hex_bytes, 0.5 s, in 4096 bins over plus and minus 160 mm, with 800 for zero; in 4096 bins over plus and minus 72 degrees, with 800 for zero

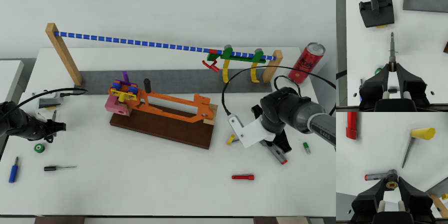R 277 656 295, 22 97 11, -41 -1 91, 30. L -356 652 311, -3 95 30, 100 1 7, 18. Camera 705, -1 87 50, 100 1 0

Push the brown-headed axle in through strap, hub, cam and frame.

7FF80A82E7F5809800CBB800800800800800800F49
